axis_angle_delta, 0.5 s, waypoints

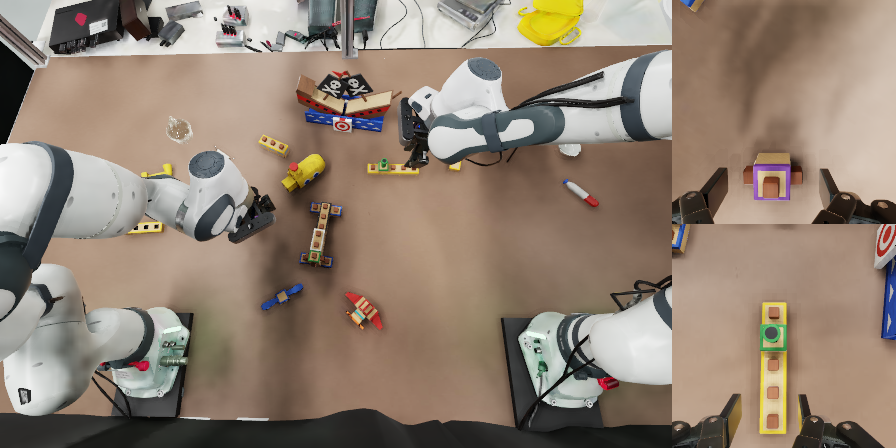R 504 -171 88, 1 26 -97, 100 -2 0, 50. L 317 278 37, -1 0 -100, -51 86 0, 78. Camera 10 0 946, 31 4 -95, 1 -100 -4

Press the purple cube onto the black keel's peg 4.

right position: 0.0 0.0 0.0; rotation: -0.49 -0.24 0.84 0.5; gripper: 5.0
left position: 0.5 0.2 -2.1; rotation: 0.35 -0.56 0.75 1.2; gripper: 7.8
